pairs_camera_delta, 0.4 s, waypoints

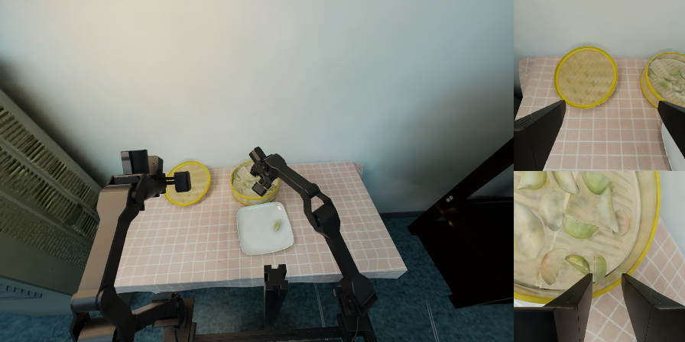R 65 44 951, 11 24 96, 62 -77 13, 26. L -298 30 670, -2 -12 99, 100 -8 1, 85. Camera 855, -3 -67 -74

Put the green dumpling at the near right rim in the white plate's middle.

R: position x=+13 y=+21 z=+68 rotation rx=-1.6 ry=+0.6 rz=-0.3 grip=-1 | L: rotation rx=+0.1 ry=+0.0 rz=+0.0
